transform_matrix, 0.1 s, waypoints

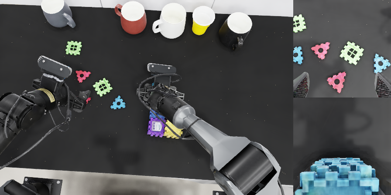R 353 -53 14, 39 0 -92, -3 -100 -1, 50. L 301 192 149, 52 -19 -83, -36 -93 -1, 81. Camera 98 -28 798, 28 2 -96, 8 -100 0
right matrix: 0.919 -0.033 0.392 0.353 -0.035 -0.999 -0.003 -0.053 0.392 -0.011 -0.920 0.014; gripper: 0.050
left matrix: 0.775 -0.356 0.522 0.301 -0.301 -0.934 -0.191 0.192 0.556 -0.009 -0.831 0.149; gripper: 0.081

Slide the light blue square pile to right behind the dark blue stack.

right matrix: 0.923 -0.041 0.382 0.349 -0.038 -0.999 -0.015 -0.055 0.383 -0.001 -0.924 0.013; gripper: 0.039
left matrix: 0.776 -0.356 0.521 0.301 -0.298 -0.934 -0.195 0.193 0.556 -0.004 -0.831 0.149; gripper: 0.083
